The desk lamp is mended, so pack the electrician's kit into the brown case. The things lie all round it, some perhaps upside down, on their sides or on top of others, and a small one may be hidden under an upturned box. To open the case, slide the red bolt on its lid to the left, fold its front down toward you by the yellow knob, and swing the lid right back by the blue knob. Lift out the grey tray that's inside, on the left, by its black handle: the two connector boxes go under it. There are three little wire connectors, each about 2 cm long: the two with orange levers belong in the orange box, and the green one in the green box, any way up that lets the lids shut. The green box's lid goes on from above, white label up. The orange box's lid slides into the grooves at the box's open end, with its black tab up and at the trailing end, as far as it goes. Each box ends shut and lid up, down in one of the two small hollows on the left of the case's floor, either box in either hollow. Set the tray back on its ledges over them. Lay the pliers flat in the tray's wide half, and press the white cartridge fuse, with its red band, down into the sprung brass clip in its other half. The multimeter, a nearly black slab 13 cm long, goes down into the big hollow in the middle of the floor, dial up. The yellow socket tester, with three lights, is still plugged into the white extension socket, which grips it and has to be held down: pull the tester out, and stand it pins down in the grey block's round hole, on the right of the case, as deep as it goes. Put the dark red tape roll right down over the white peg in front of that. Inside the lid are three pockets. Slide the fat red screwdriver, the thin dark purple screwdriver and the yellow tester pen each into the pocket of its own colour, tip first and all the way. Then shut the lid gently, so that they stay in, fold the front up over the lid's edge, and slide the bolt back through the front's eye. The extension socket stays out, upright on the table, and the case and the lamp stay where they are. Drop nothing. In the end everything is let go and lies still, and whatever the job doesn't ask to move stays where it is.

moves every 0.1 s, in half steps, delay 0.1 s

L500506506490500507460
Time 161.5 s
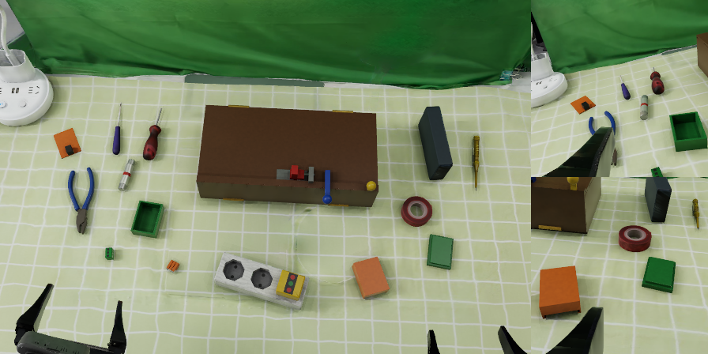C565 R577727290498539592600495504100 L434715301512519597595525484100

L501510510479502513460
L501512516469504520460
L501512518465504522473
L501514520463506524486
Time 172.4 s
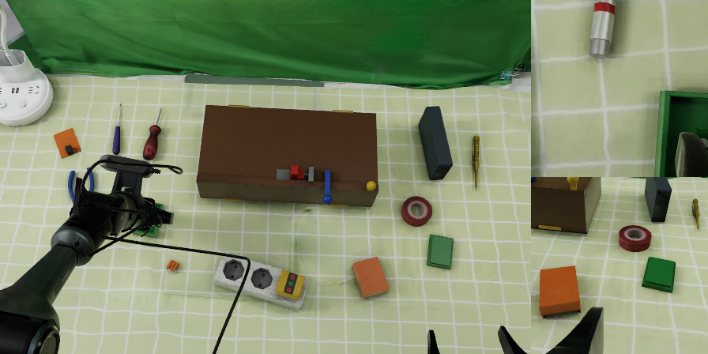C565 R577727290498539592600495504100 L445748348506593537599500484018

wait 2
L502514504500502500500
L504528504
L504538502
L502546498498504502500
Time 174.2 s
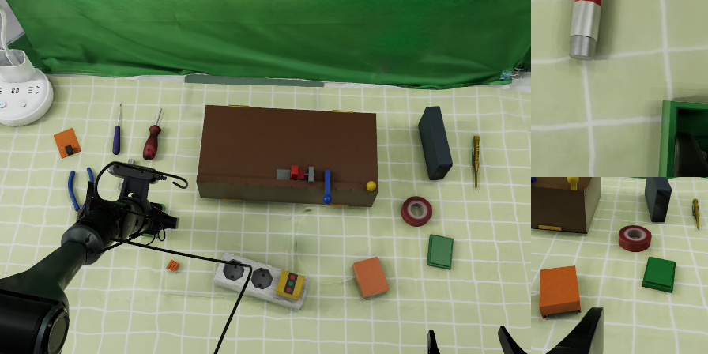C565 R577727290498539592600495504100 L446756349507592538598499483023

L498504496
L498492492
L497480490
L497458484
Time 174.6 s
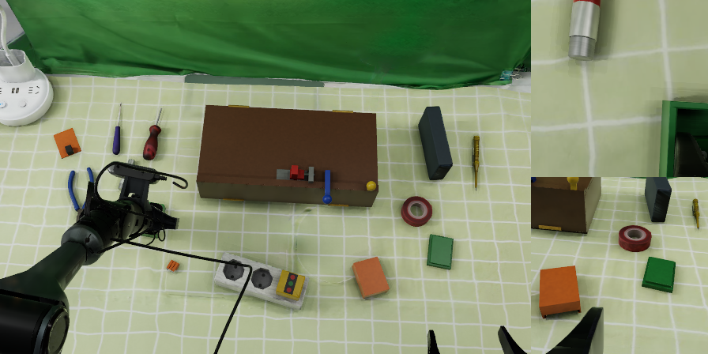C565 R577727290498539592600495504100 L446756348507593537598500482023

L497436482
L497426486
L499426490
L502446500506498498500
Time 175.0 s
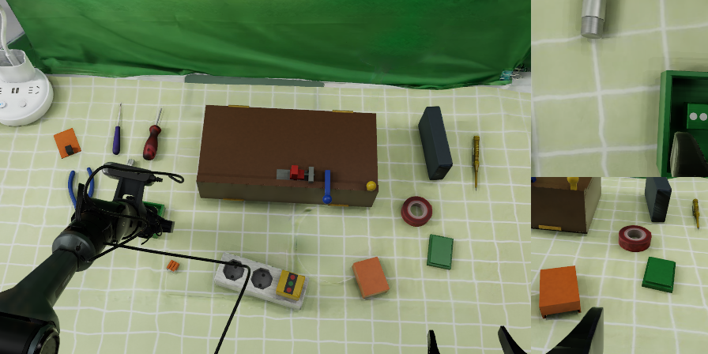C565 R577727290498539592600495504100 L445749344506594534598501482023

L502462506506498498500
L505474510506498498500
L505476512506498498500
L505476512506498498500
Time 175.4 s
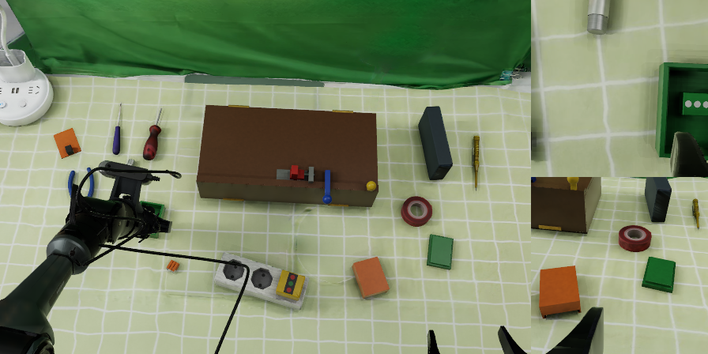C565 R577727290498539592600495504100 L444746343506594534598501482023

L505476512506498498500
L505482510506498498500
L502490506
L502496502
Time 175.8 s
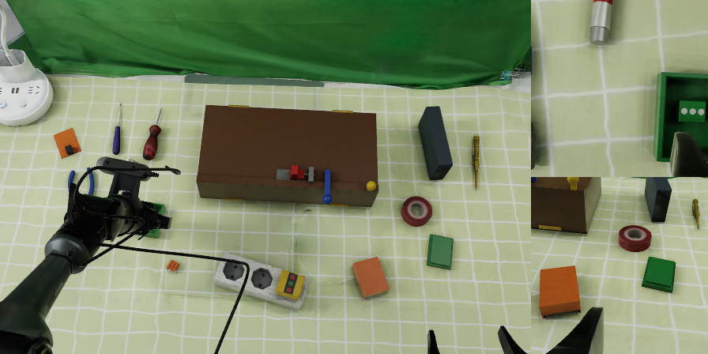C565 R577727290498539592600495504100 L445744344506593536598500483023

L502498502
hold
hold
hold
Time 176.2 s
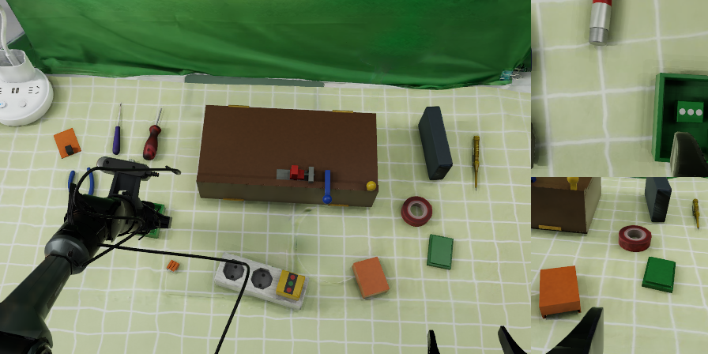C565 R577727290498539592600495504100 L445744344506593536599500483023

hold
R496502502490498501468 L487484487504498500500
R494504504480498501468 L476472471508496498500
R490504509474496501482 L463462452510496497500
R487502513472494500500 L455462442510494499500
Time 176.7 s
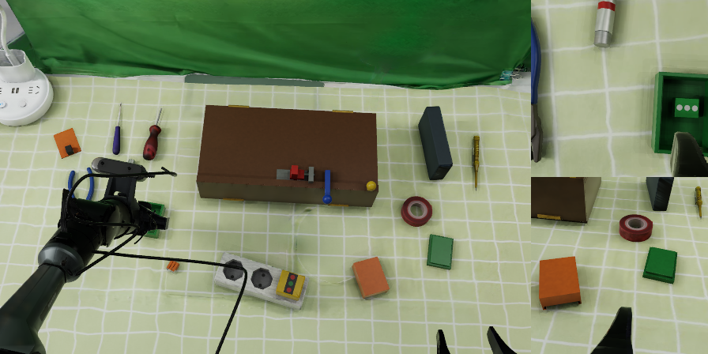C565 R577728290498545589600495505069 L444739342507591540599500484023

R485504513474492501500 L455462440508494500500
R483506515474492501500 L455462438508494500500
R481506515472492502500 L454464434506494498500
R479506517472492500500 L454464432506492498500
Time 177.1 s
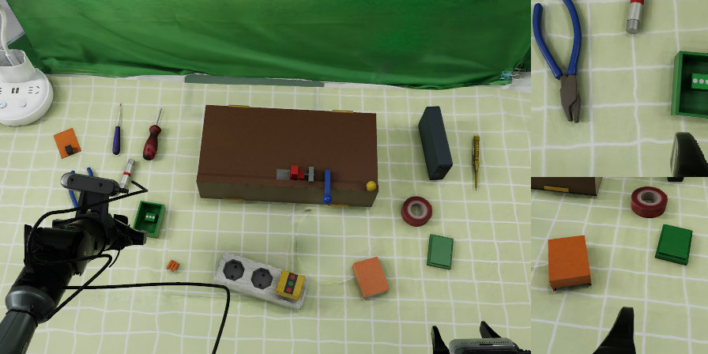C565 R575729292495559581600497509068 L436730334506587548599500487023

R473510520470490500500 L456464432506492498500
R471514524468490500500 L456464432506494498500
R477512521472492498500 L465476442504496498500
R469514528470490496500 L471482448502498498500
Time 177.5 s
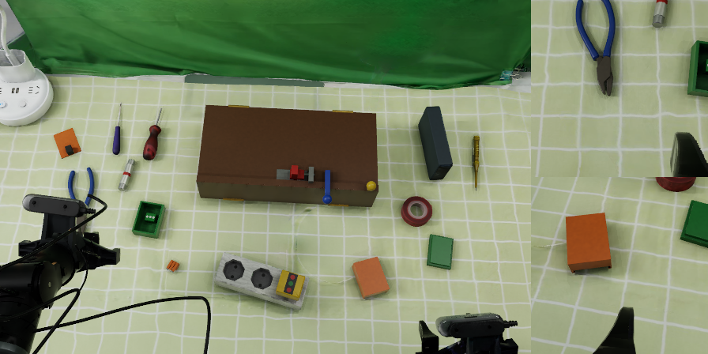C565 R570732295490572568599500515068 L429721325505583555600500492023

R462520532466490496500 L473484451502496498500
R450526543462488494500 L482494465
R445530547462488492500 L493504478
R460522536474492493500 L499512488494502498500
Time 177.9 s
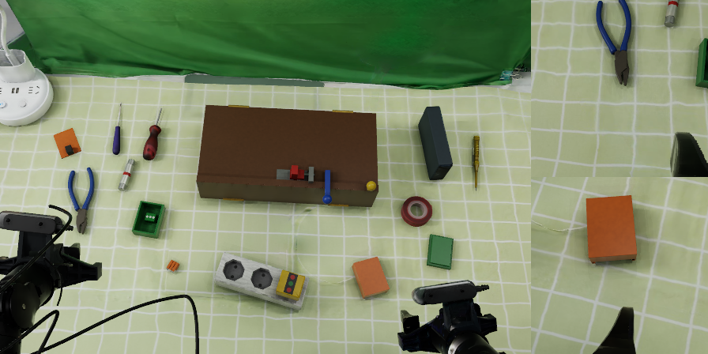C565 R563735301488585551598501521068 L425716319504581559600500494023

R464518532480494495500 L501516490494502498500
R466518530482496495500 L502514492
R466518532484496495500 L500514492
R469516526486496495500 L500512494
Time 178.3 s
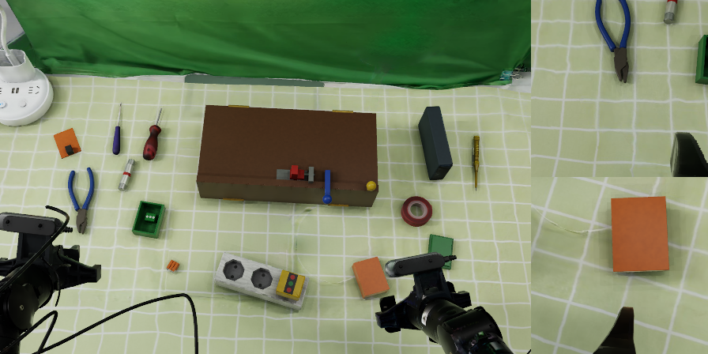C565 R556740307489592537597502525068 L425716318504581558600499493023

R479512519490498495500 L502508496
R483508515492498496500 L502504498
R487508513494498496500
R487506513496498496500
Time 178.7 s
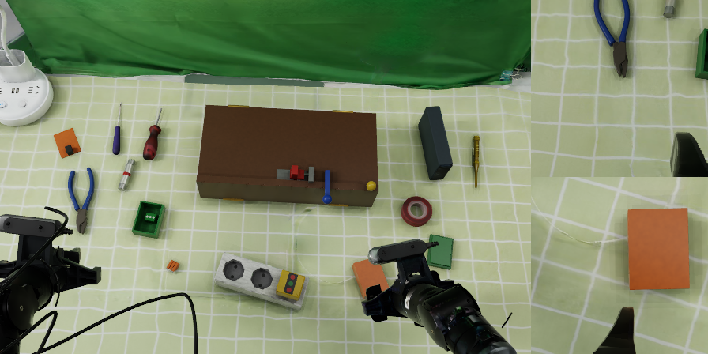C565 R553742310490594532597501525068 L425717318505582557600499493023

R487506513496500496500
R489506513
R489506513496500496500
R491506511
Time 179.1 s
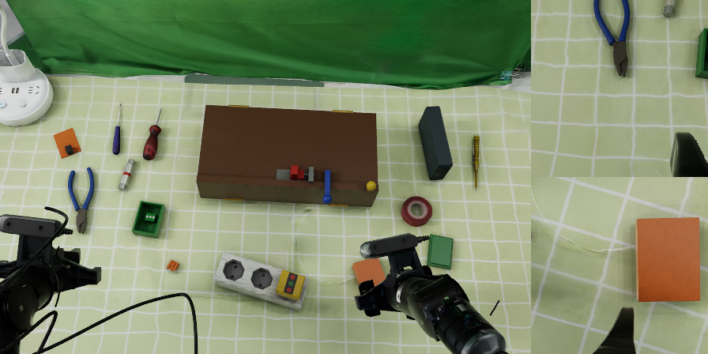C565 R551743311491595531597501525068 L425717318505582557600499493023

R494502506
hold
hold
hold
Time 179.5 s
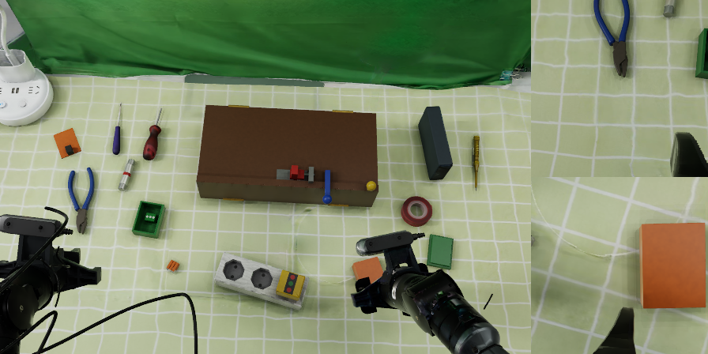C565 R550743312492595530597500525068 L425717318505582557600499493023

R498518506
R497534510498498498500
R495544514
R495544512502496502500
R496534508
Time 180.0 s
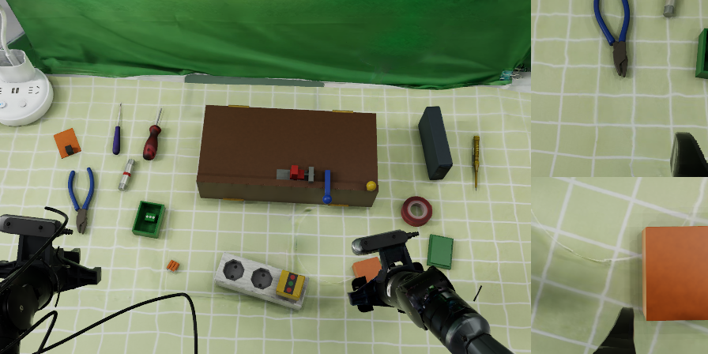C565 R549749314492596528596500526068 L425717318505582557600499493023

R496530506
R498526506
R500524506
R502518504
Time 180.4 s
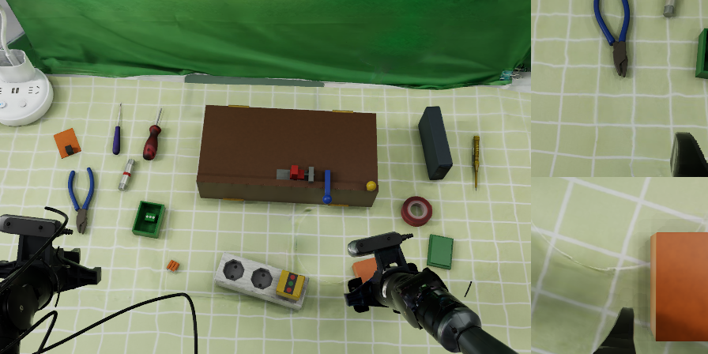C565 R548753315491595529596500527068 L425717318505582557600499493023

R502516502
R502518502
R502520504
R502520504
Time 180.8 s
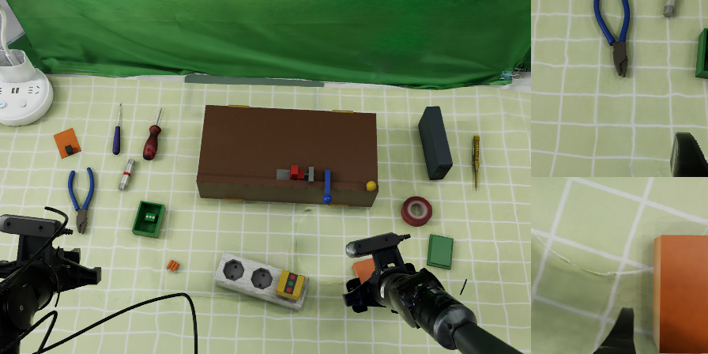C565 R548756315491595529596500528068 L425717318505582557600499493023

R502514502
R504508500
R504504500
R504504500
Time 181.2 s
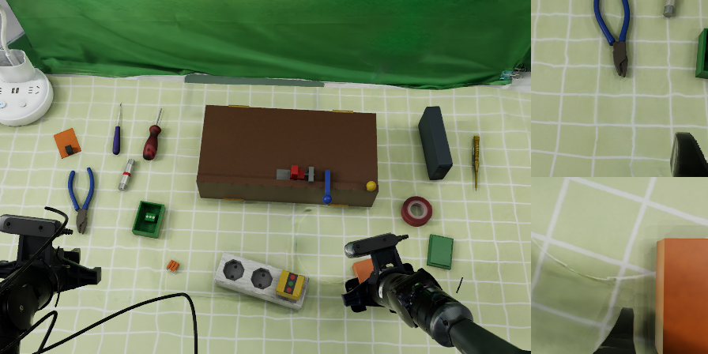C565 R548757315491595529596500528068 L425717318505582557600499493023

R504504500500502500494
R504504500500500500494
R504504500500500500488
R502502500500500500488
R500500498500500500488
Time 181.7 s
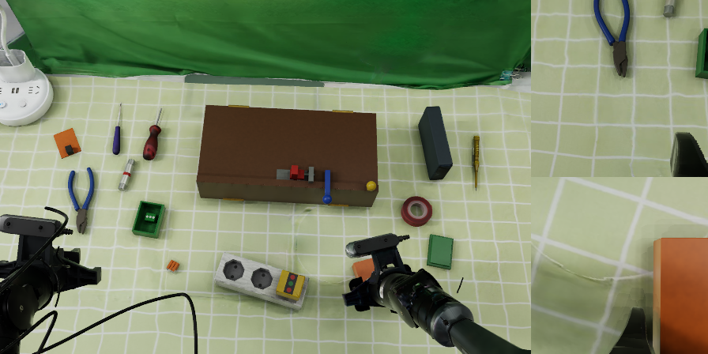C565 R549757315491595529596500527055 L425717318505582557600499493023

R500500498500500500488
R500500500500500500488
R500500500500500500488
R500500500500500500494
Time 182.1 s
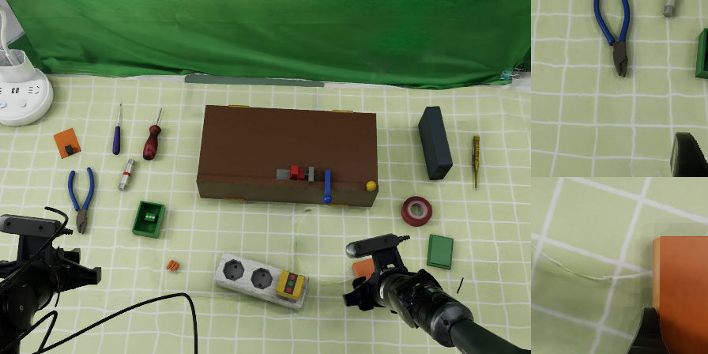C565 R549758315491595529596500527046 L425717318505582557600499493023

R500500500500500500494
R500500500500500500494
R500500500500500500504
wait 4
R500476500 L518492497501494488540
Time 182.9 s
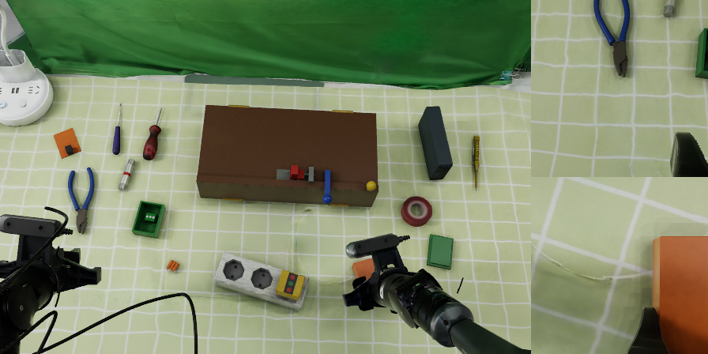C565 R549758315491595529596500527046 L425717318505582557600499493023

R500452500 L536486494505490476540
R492428496496506506500 L552478491506488464528
R484414497493510514500 L564470490508486456509
R474418493487516525500 L569468488505486452500
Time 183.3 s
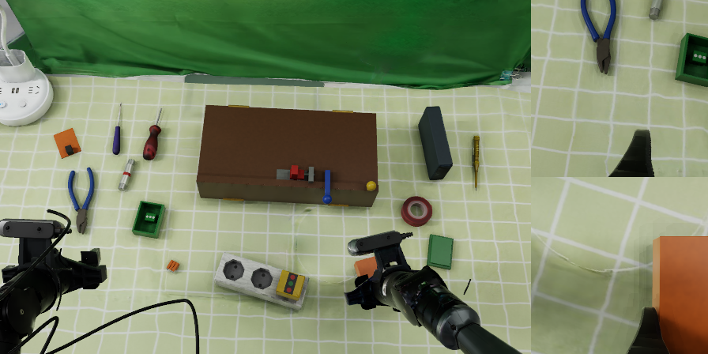C565 R548750315491596527597502525046 L431715317513580559599484500065

R467428488482520533500 L571468488503488452500
R463434486480522537500 L571468486501490452500
R459436484480522537500 L571468486499490450500
R457434486480522537500 L571466486495490450500
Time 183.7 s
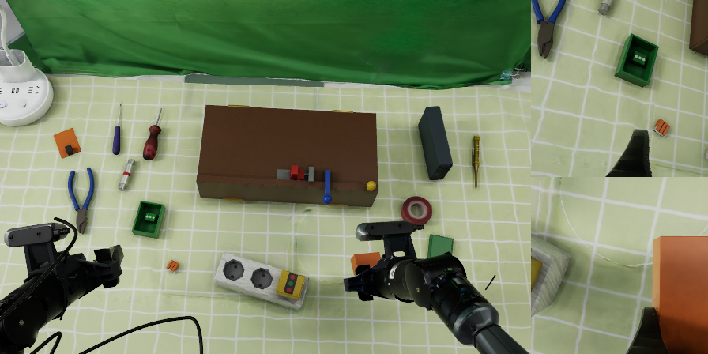C565 R544741313479596520597519513046 L440711315527575561592462506065

R459432486482522537500 L571466486493492450500
R459432486482522539500 L569466486489494451500
R459432486480522539500 L567462488489496451500
R457430486480522539500 L567460488487496453500
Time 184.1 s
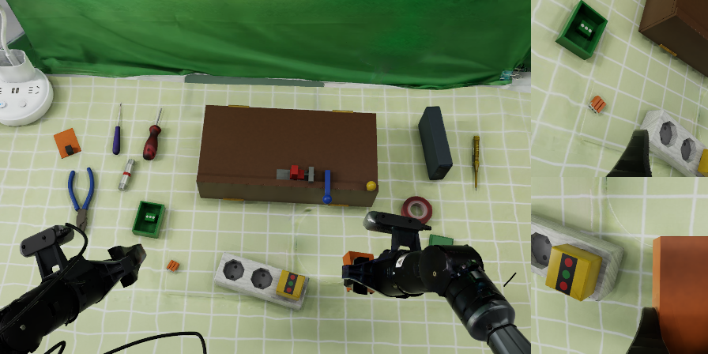C565 R538732311461591513591540495046 L452707313544568558576437516065

R457430486480522539500 L569456488485498453500
R457428484480522539500 L567456488483498453500
R457428484480522539500 L565456488481500455500
R457426484480522539500 L565458488479502455500
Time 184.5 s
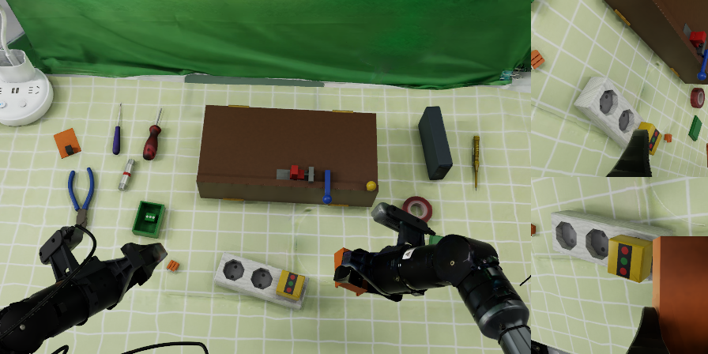C565 R533724309447584510582554479046 L461702311558561554560423523065

R457426484480522539500 L566460490476502457500
R457426484482522541500 L563460488474504457500
R457424484482522541500 L563460488472504460500
R457424484480522541500 L561460489472504462500
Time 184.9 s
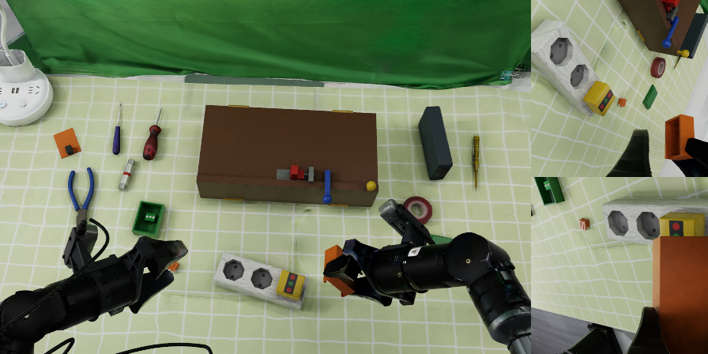C565 R526714308431572510563566460046 L472697308573553544539416537065

R459428480478522539500 L561460489470506462500
R459430478478522539500 L561460489468506464500
R459430478478522541500 L561460487468508464500
R459430478478520541500 L561460485466508466500
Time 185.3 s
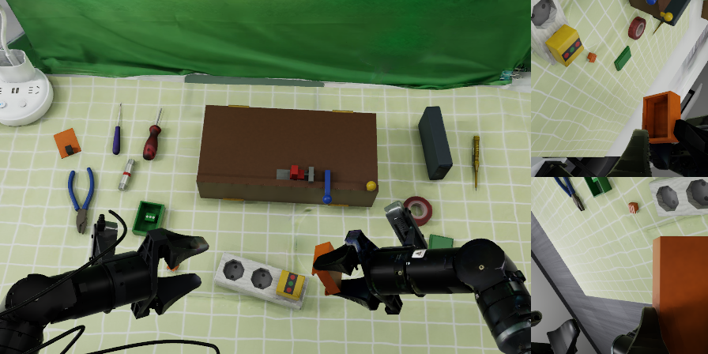C565 R521706306421560513546571446046 L480694307581546535525418551065

R457428480480520541500 L559460487466508466500
R459428482480522541500 L559458487464508468500
R461428482482522539500 L555460487464510468500
R471444490488516529500 L539466490477508477500
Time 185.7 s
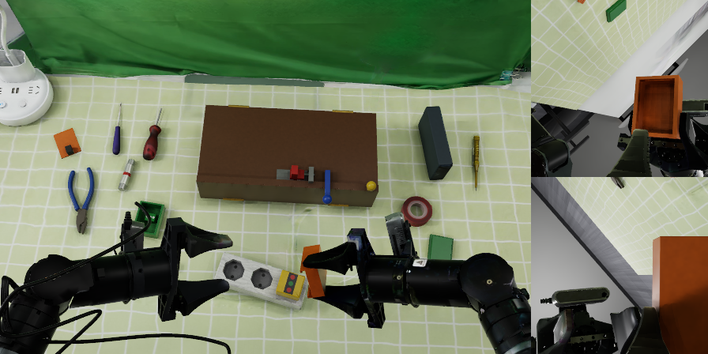C565 R515696303412543518520570431046 L490690306590537521513429570065

R475450489489512527500 L532470490483506481500
R477452489489512525500 L530474490485506485500
R477452487491510525500 L528474492485506487500
R479456489493510520500 L524476493487506489500
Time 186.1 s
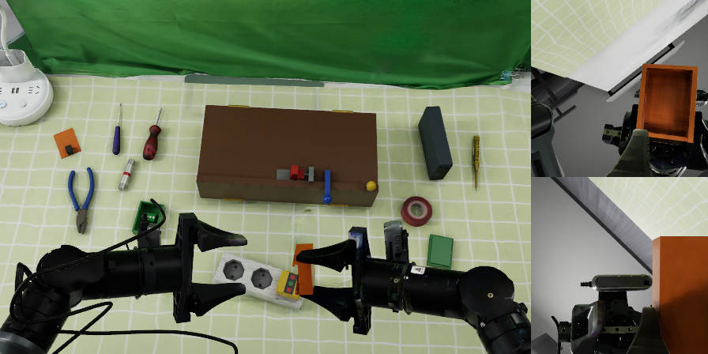C565 R512691303410536523508567427046 L494688305593533516509435576065

R483462491495508518500 L516480495493504490500
R485466491495506516500 L510484495500504492500
R485466489495506516500 L506486496502504494500
R485466489495504516500 L506486496
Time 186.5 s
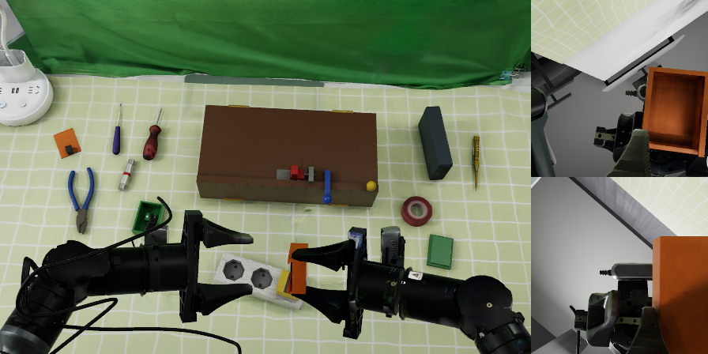C565 R509687302409530527498564424046 L496687305594530514508439579065

R487464489495504516500 L506488496
R489468491497504514500 L504488498
R491474490499502510500 L504490498
R494478492500500508500 L504492498
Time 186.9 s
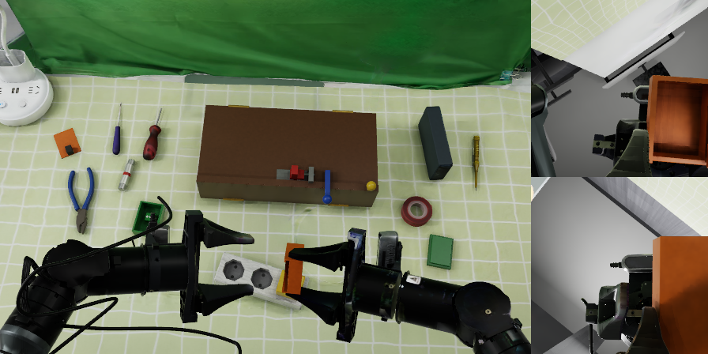C565 R508685302408526530493562422046 L497686304595529513508439579065

R496480492500498506500 L502496498
R496480492502498506500
R496480492502498506500
R496482492502498506500
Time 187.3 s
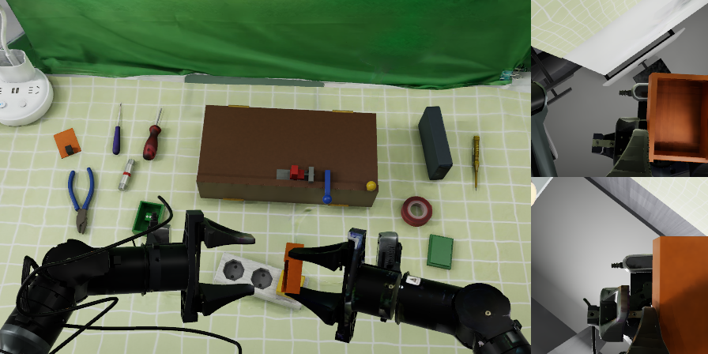C565 R508685302408526530492562422046 L497686304595529513508438578065

R498488494
R498492496
R498496496
hold
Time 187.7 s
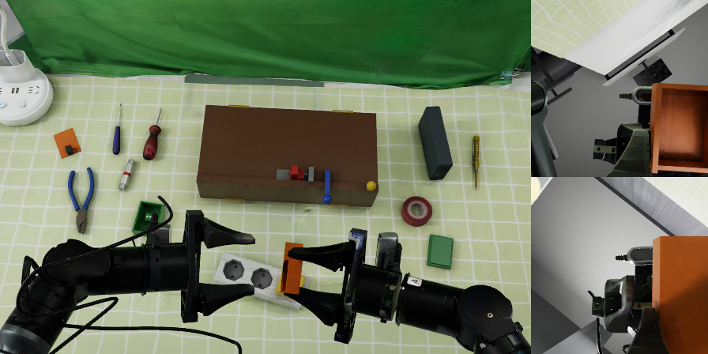C565 R508683302408524530490562422046 L497686304595529513508438578065

hold
hold
hold
hold
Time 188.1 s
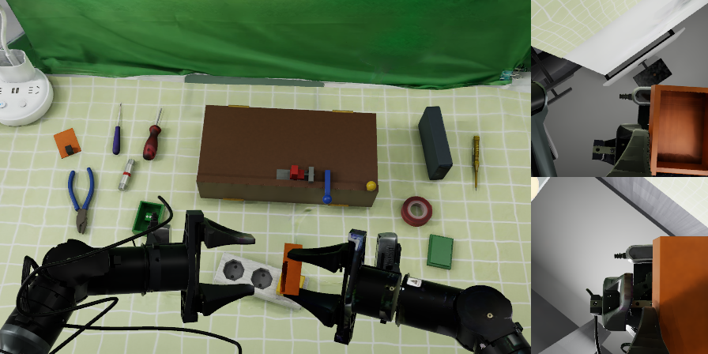C565 R508683301407523529491562422046 L497686304595529513508438578065

hold
L516504501
L532508502
L540514508
L539514516
L531512516
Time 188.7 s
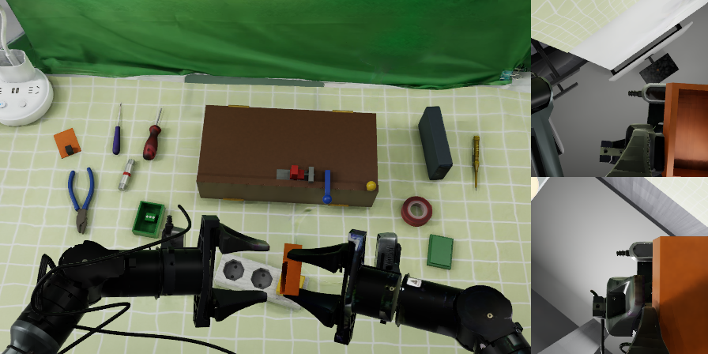C565 R508683301407523529491562422046 L502687302595529510510439578065

L525508517
L521506513
L519506513
L513506511
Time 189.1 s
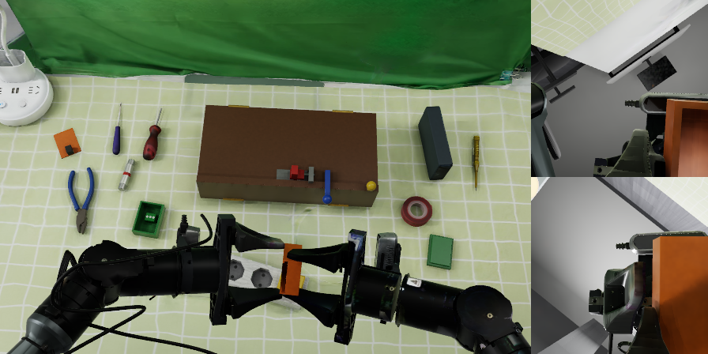C565 R508683301407523529491562422046 L507688303595529511510439578065

L511504513
L513504513
L515506513
L513506511
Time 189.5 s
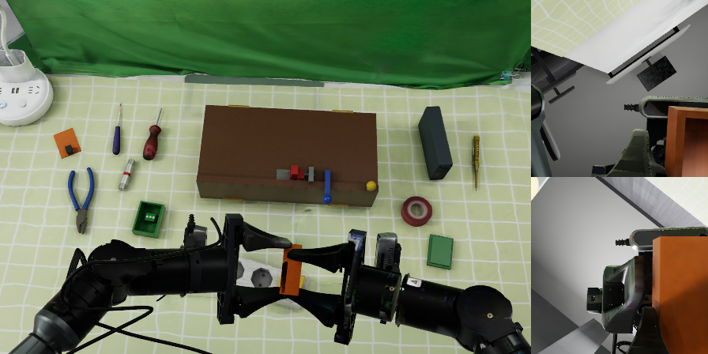C565 R508683301407523529491562422046 L509689304595529511509439578065

L507504510
L503502510
L501502510500498500494
L501502510500498500494
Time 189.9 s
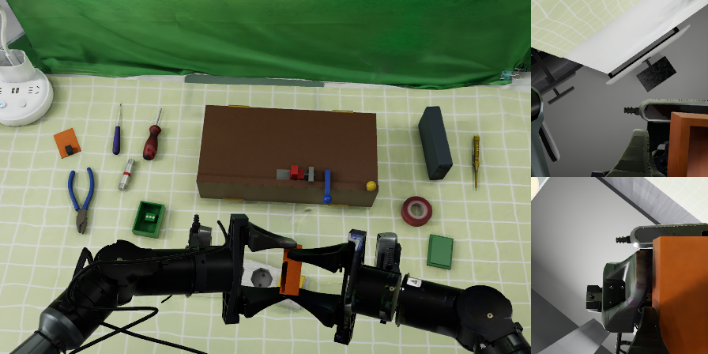C565 R508683301407523529491562422046 L510690304595529511509439578063

L498502508500496500488
L498500506500498500488
L498500506500498500488
L498500504500498500488
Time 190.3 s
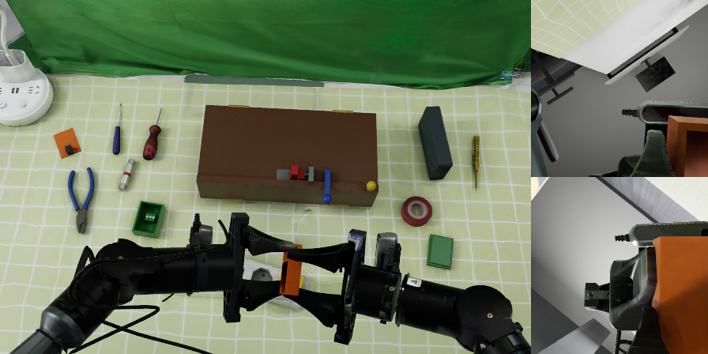C565 R508683301407523529491562422046 L510690305595528512509439578049

L498502502500500502488
L500502500500500502489
L500502500500500500494
L500502500500500500494
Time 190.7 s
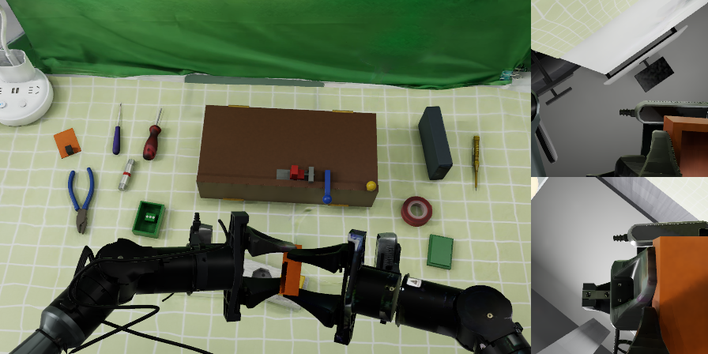C565 R508683301407523529491562422046 L510689305595528512508438578046

L498502500500500502494
L500502500500500502504
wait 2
R500500502500500500514
R500500502500500500514
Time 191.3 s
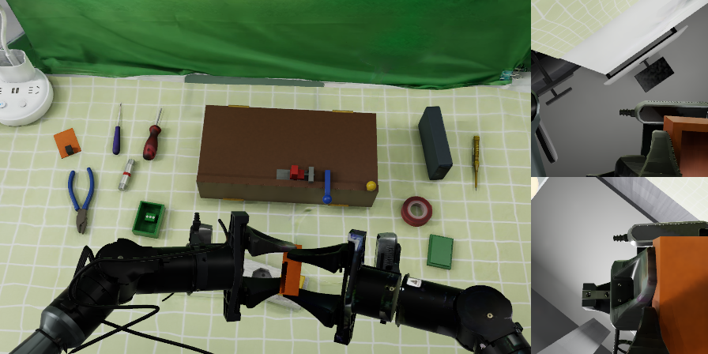C565 R508683301407523529491562422050 L510689305595529512509438578046

R500502500500500500508
hold
R500504500
R502504500
